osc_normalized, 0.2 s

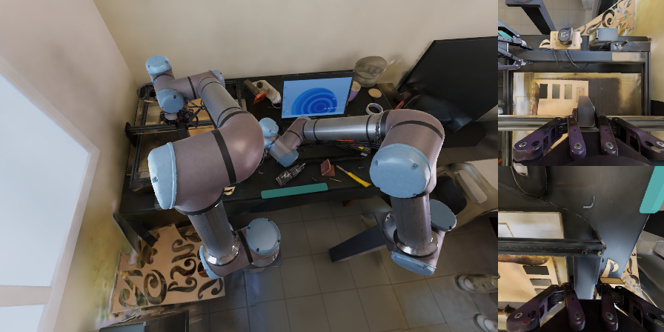R 351 392 73, 1 50 -87, -100 0 -1, 47. L 519 592 190, 0 0 -100, -1 100 0, 37. Camera -154 377 952, 50 -7 -87, -12 -99 1

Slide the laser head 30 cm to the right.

[0.000, 0.000, 0.000, 0.000, 0.000, 0.000, 0.86, -0.001, -0.074, 0.000, 0.000, 0.000, 0.000, 1.00]
